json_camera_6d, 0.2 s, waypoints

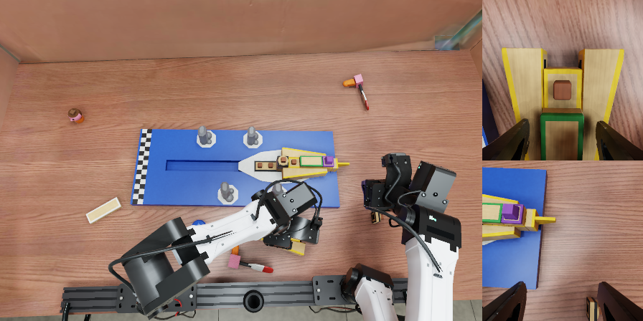R 331 60 774, -3 -24 97, 100 -4 2, 57. L 116 191 844, 27 40 88, -22 91 -35, 55. Camera 909, 0 -36 -93
{"right": {"position": [0.331, 0.060, 0.774], "rotation": [-0.035, -0.971, -0.238, 0.999, -0.041, 0.018], "gripper": 0.057}, "left": {"position": [0.116, 0.191, 0.844], "rotation": [0.937, 0.095, -0.337, -0.217, 0.913, -0.346], "gripper": 0.055}}

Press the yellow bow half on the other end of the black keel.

{"right": {"position": [0.330, 0.060, 0.774], "rotation": [-0.035, -0.971, -0.238, 0.999, -0.041, 0.018], "gripper": 0.057}, "left": {"position": [0.116, 0.191, 0.847], "rotation": [0.941, 0.094, -0.324, -0.210, 0.914, -0.346], "gripper": 0.055}}
